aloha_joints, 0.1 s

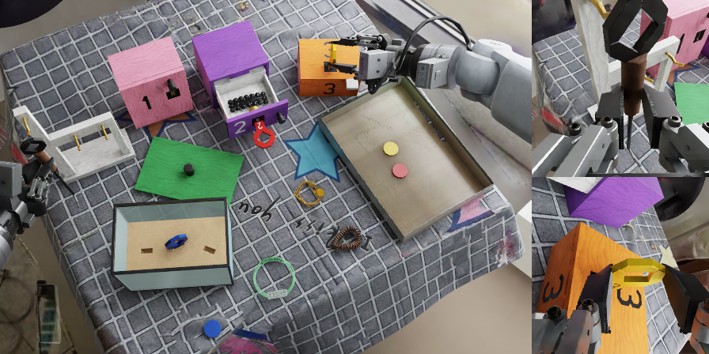R joints 11 53 -83 45 31 38 -11, 728 -175 112, 57 70 -42, 68 -12 72, 40. L joints 139 4 -76 -109 -81 -4 -8, 542 356 193, 84 -26 -47, -30 -95 0, 16. Camera 109 68 987, 40 -7 -92, -17 -99 0
[2.428, 0.070, -1.326, -1.908, -1.409, -0.072, -0.141, 0.17, 0.199, 0.928, -1.442, 0.790, 0.539, 0.663, -0.186, 0.40]

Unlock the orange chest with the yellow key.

[2.428, 0.070, -1.326, -1.908, -1.409, -0.072, -0.141, 0.00, 0.188, 0.937, -1.443, 0.772, 0.536, 0.673, -0.180, 0.29]
